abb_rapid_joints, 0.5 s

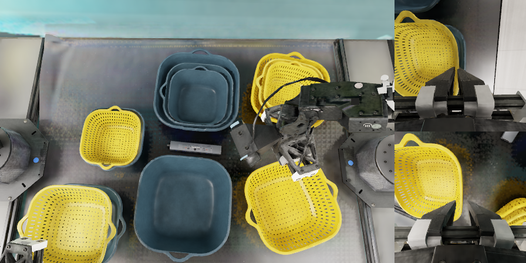R joints -8 -5 34 14 67 -33, 3 -186 117, -22 -6 -97, 92 31 -23, 20. L joints -58 -4 25 18 72 -59, -229 250 156, 18 -23 -96, -98 5 -20, 2. Camera -129 12 716, 29 -2 -96, 2 -100 3
T_ROB_R: MoveAbsJ [-8.5,-4.9,33.5,13.6,67.2,-33.0], vmax, fine, tool0;
T_ROB_R: g_MoveTo 19.6;
T_ROB_L: MoveAbsJ [-57.8,-4.2,25.3,17.8,71.6,-59.1], vmax, fine, tool0;
T_ROB_L: g_MoveTo 2.0;

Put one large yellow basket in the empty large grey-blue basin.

T_ROB_R: MoveAbsJ [-8.0,-4.2,34.4,13.8,67.0,-33.3], vmax, fine, tool0;
T_ROB_R: g_MoveTo 20.0;
T_ROB_L: MoveAbsJ [-58.0,-4.2,26.6,17.9,71.5,-59.3], vmax, fine, tool0;
T_ROB_L: g_MoveTo 0.0;
